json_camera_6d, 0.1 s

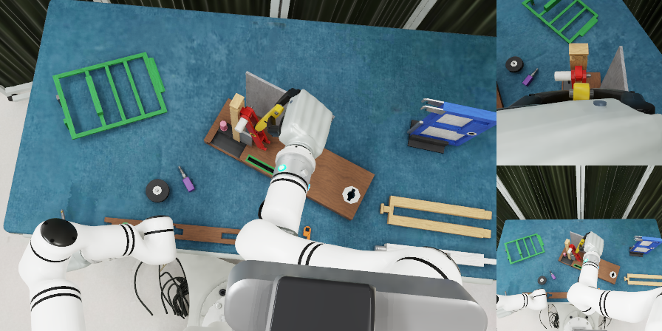R 46 -95 850, -57 -17 80, 49 -85 17, 11, tips -9 85 130, -8 121 136, -15 90 84, -33 89 79, -52 94 76. L -423 148 1074, -24 -37 90, -92 39 -8, 14, tips -7 74 133, -5 113 140, 6 84 87, 23 85 82, 42 91 79. Camera 1118, 0 -21 -98
{"right": {"position": [0.046, -0.095, 0.850], "rotation": [-0.654, -0.494, -0.573, 0.494, -0.852, 0.172], "gripper": 0.011, "thumb": [-0.009, 0.085, 0.130], "index": [-0.008, 0.121, 0.136], "middle": [-0.015, 0.090, 0.084], "ring": [-0.033, 0.089, 0.079], "little": [-0.052, 0.094, 0.076]}, "left": {"position": [-0.423, 0.148, 1.074], "rotation": [0.324, 0.840, 0.435, -0.915, 0.394, -0.081], "gripper": 0.014, "thumb": [-0.007, 0.074, 0.133], "index": [-0.005, 0.113, 0.140], "middle": [0.006, 0.084, 0.087], "ring": [0.023, 0.085, 0.082], "little": [0.042, 0.091, 0.079]}}

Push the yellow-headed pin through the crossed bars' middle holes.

{"right": {"position": [0.045, -0.094, 0.857], "rotation": [-0.656, -0.493, -0.572, 0.494, -0.853, 0.169], "gripper": 0.000, "thumb": [-0.009, 0.084, 0.130], "index": [-0.007, 0.120, 0.136], "middle": [-0.015, 0.090, 0.084], "ring": [-0.033, 0.089, 0.079], "little": [-0.052, 0.094, 0.076]}, "left": {"position": [-0.423, 0.148, 1.074], "rotation": [0.324, 0.840, 0.436, -0.915, 0.395, -0.081], "gripper": 0.000, "thumb": [-0.007, 0.074, 0.133], "index": [-0.005, 0.113, 0.140], "middle": [0.006, 0.084, 0.087], "ring": [0.023, 0.085, 0.082], "little": [0.042, 0.091, 0.079]}}
